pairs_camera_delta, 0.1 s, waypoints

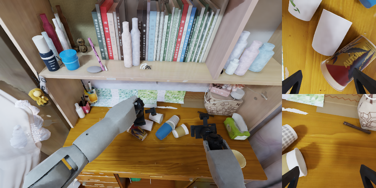R 354 195 837, 9 -14 99, 99 -9 -11, 89. L -8 159 877, 9 51 85, 12 84 -52, 76. Base. Camera 872, 0 -69 -72

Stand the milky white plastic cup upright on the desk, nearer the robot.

L: position x=+20 y=+7 z=+7 rotation rx=-5.1 ry=+3.6 rz=+11.7 grip=+1
